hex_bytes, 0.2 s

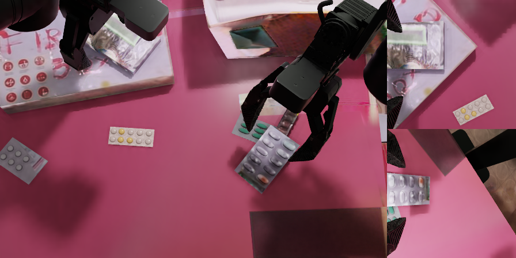R 120 806 241, -31 85 -42, -77 3 63, 78. L -153 794 417, -1 100 -1, -55 -2 -83, 94. Camera 856, 0 95 32, 100 0 0

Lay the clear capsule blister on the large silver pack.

8008008008008008002B27DC97181180F7FF7F9179
